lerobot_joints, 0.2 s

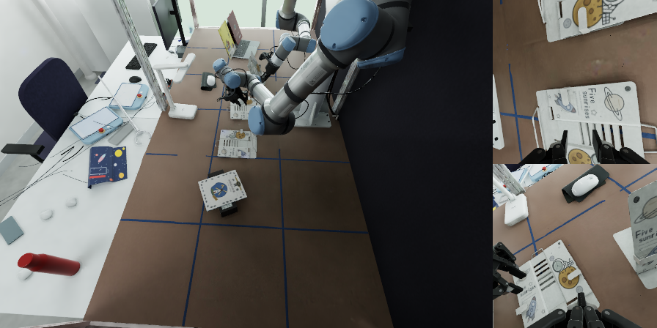R joints 8 -69 120 -89 65 113, 330 -126 124, 51 6 -86, -42 -85 -31, 0. L joints -36 -148 -68 -86 -137 -145, 439 16 74, -39 -6 -92, 92 -9 -38, 40. Camera 375 1096 1008, 2 -55 -84, -100 -3 0
{"right_j1.pos": 8.1, "right_j2.pos": -69.2, "right_j3.pos": 119.6, "right_j4.pos": -89.1, "right_j5.pos": 65.1, "right_j6.pos": 113.1, "right_grip.pos": 0, "left_j1.pos": -36.3, "left_j2.pos": -147.5, "left_j3.pos": -68.0, "left_j4.pos": -86.4, "left_j5.pos": -136.6, "left_j6.pos": -144.7, "left_grip.pos": 46}

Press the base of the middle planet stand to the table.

{"right_j1.pos": -1.0, "right_j2.pos": -69.1, "right_j3.pos": 109.1, "right_j4.pos": -66.5, "right_j5.pos": 48.1, "right_j6.pos": 87.4, "right_grip.pos": 0, "left_j1.pos": -39.9, "left_j2.pos": -152.0, "left_j3.pos": -55.8, "left_j4.pos": -84.3, "left_j5.pos": -141.5, "left_j6.pos": -144.2, "left_grip.pos": 46}
